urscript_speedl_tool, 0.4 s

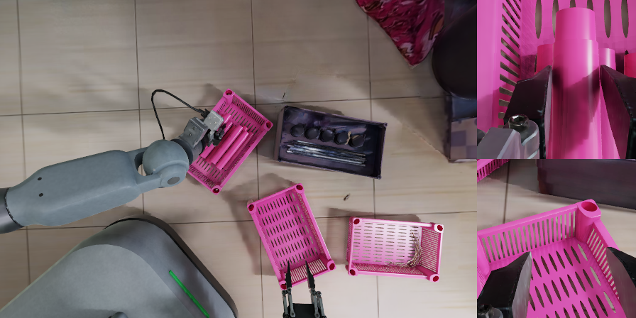R 152 521 -271, 4 59 81, 99 -12 4, 42. L -53 698 120, 35 82 45, 78 0 -62, 25. Camera 750, 0 100 0, 100 0 0

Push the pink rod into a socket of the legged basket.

speedl(in_tool([0.023, -0.004, 0.028, -0.18, 0.19, -0.37]), a=5) # right
rq_move(153) # right
speedl(in_tool([0.108, 0.132, -0.177, -0.73, -0.21, -0.65]), a=5) # left
rq_move(255) # left
